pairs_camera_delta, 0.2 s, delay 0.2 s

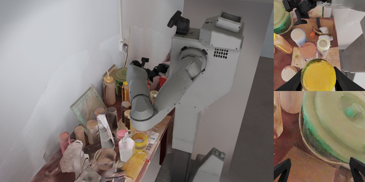R 41 -92 2235, -73 36 58, 3 -83 56, 89. L 52 -94 1805, 30 20 93, 91 23 -34, 44. Camera 1373, 0 -83 -56

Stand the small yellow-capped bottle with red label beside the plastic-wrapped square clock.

R: grip=-1 | L: position x=-61 y=-20 z=+8 rotation rx=-0.1 ry=-1.4 rz=-0.6 grip=-16
